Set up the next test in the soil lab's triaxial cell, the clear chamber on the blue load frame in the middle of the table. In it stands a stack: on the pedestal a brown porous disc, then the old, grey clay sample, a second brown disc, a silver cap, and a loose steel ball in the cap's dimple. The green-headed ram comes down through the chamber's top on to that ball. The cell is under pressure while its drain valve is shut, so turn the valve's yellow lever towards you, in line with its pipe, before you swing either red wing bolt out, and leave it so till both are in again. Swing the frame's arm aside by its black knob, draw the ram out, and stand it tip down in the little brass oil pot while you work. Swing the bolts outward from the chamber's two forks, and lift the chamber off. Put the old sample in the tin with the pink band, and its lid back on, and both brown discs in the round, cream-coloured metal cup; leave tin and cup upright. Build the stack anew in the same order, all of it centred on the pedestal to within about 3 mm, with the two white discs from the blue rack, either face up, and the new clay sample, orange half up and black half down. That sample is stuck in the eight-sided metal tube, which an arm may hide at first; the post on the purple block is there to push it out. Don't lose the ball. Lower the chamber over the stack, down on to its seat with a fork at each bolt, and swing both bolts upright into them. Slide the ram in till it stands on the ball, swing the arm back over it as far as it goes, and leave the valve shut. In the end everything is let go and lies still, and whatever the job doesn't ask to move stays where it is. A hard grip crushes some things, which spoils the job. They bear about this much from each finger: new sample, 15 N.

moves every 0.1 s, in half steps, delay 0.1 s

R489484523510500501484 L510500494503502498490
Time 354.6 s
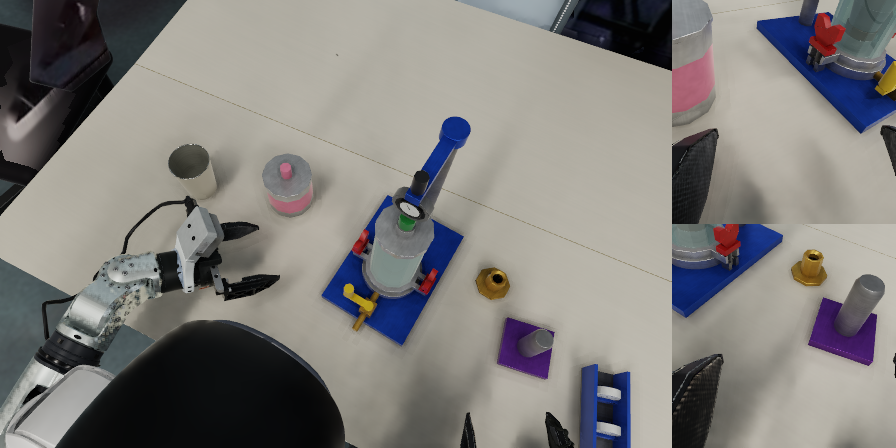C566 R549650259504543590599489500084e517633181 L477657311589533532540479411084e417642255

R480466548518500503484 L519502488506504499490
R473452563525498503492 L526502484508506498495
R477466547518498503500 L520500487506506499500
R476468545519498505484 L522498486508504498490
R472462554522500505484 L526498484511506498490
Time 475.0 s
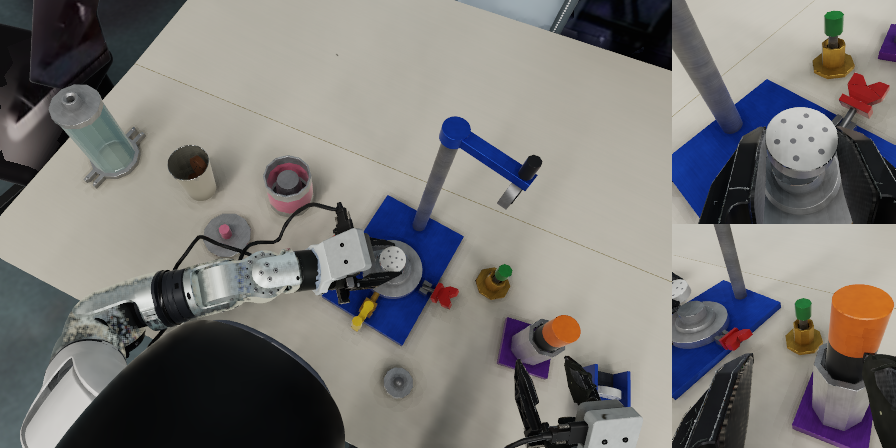C566 R559644274490526596599509508053e533636194 L521655306591534525522512403034e434641284

R523506495498508492500 L503504498491492501500
R523504495498508492500 L504504500489492502500
R526506496498510492500 L509504499488490500500
R526506496498510492500 L507506500487490501500
R523506495498508492500 L506506499489492502500
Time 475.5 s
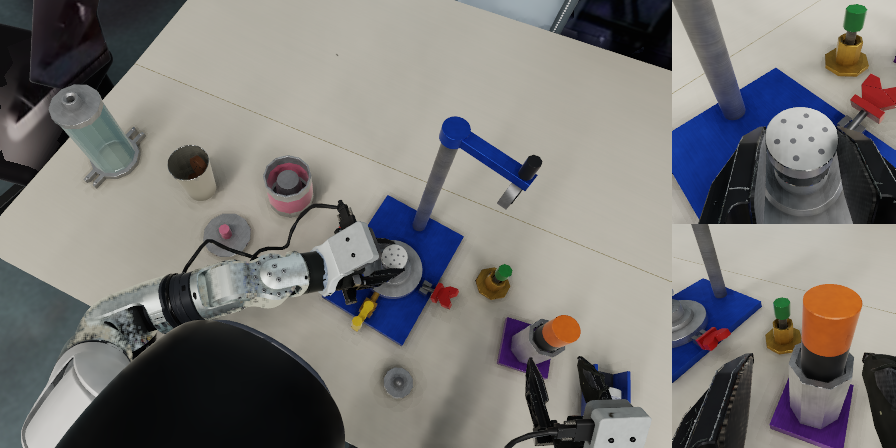C566 R563644274496527596600505503053e534636194 L522656307588537530531504405034e437643283

R516506495497506495500 L503504498494496501500
R511504495 L504500495
R509504495 L503498493
R507504496 L503498493
R507506496 L503498493
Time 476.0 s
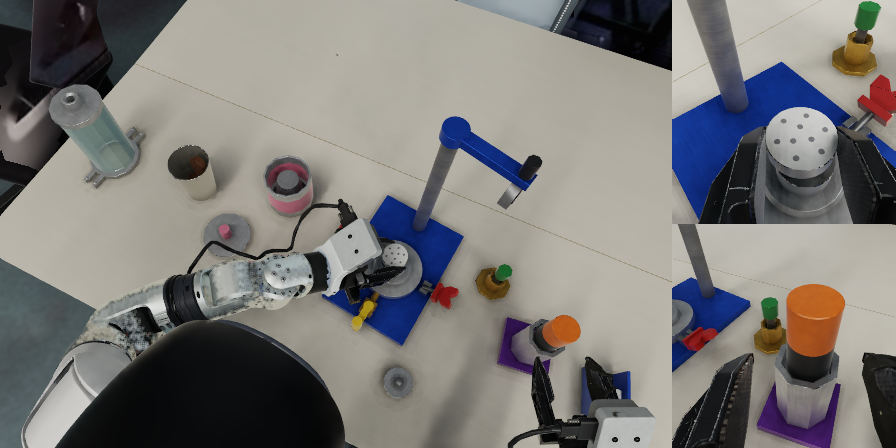C566 R565644274498527596600503501053e534636194 L522657308586539532535500406034e438644283

R507506496 L503498493
R507504496 L503498493
R505502497 L501498494
R503502498
hold
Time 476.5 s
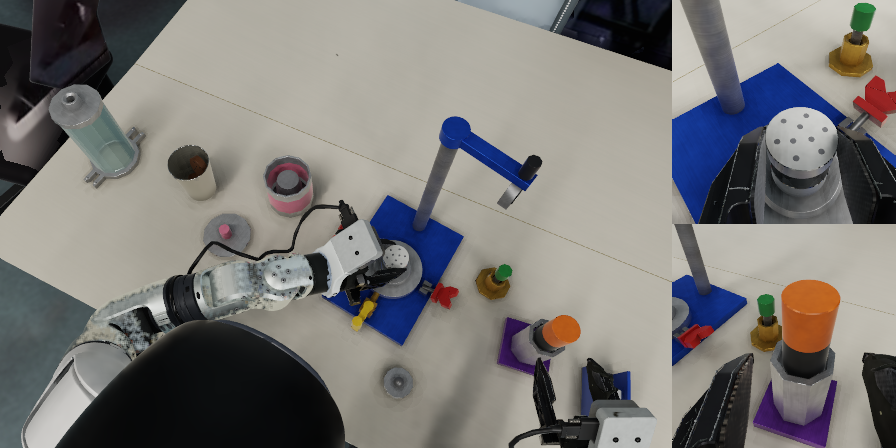C566 R565644274499528596600502500053e534636195 L522657307587539531534500406034e438644283

hold
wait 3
R501502516 L500506500
R502506529 L500512500
R500510538 L498514501
R497512523 L499512503
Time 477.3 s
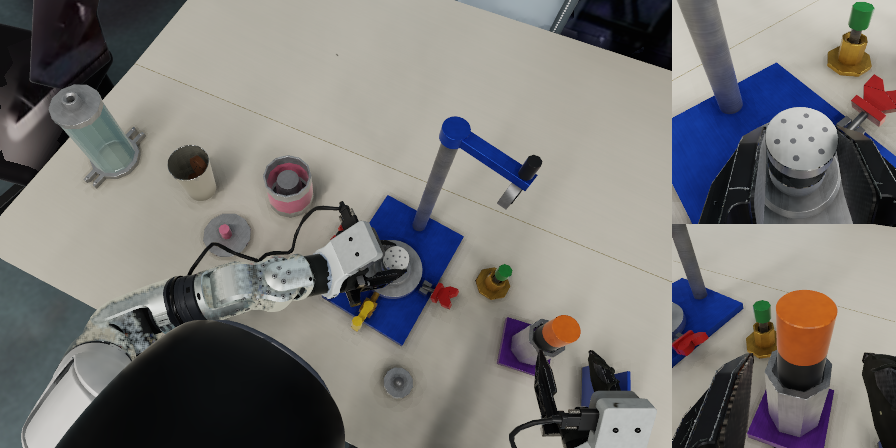C566 R566644276500527596600501500053e535637196 L522657307587539531534500406034e438644283

R497512518499500503494 L500508500
R497510518499500503494 L500508500
R499508522501500502494 L500508500
R498506520 L498510501
R498506520 L498510501
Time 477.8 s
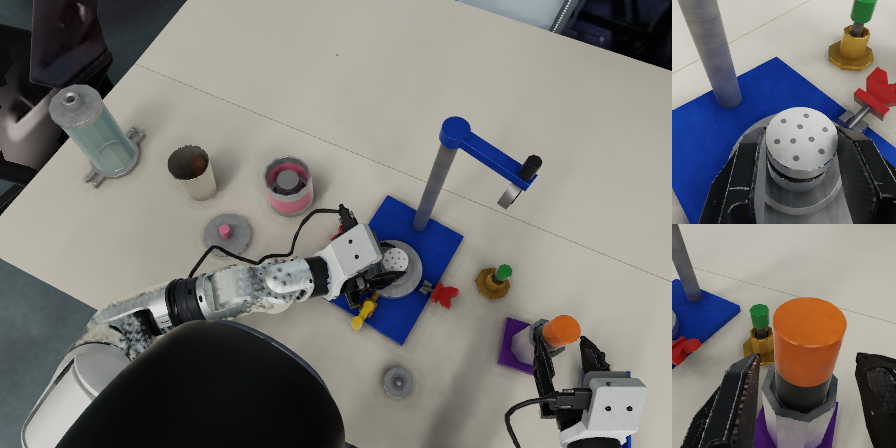C566 R566646281500528596600501500046e536638200 L522659307587539531534500406034e438644282

R496506521 L498508501
R497506518 L501508502
R496504512 L500506500
R497500507 L500504500
R496498505
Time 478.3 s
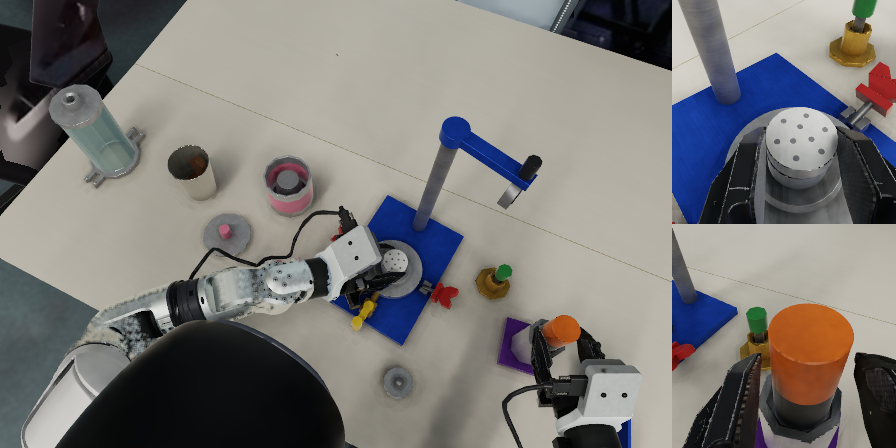C566 R566648283500528596600501499046e537639202 L522660307587539531534500406034e438644282

R496498505
R496498505
R498498504
hold
hold
hold
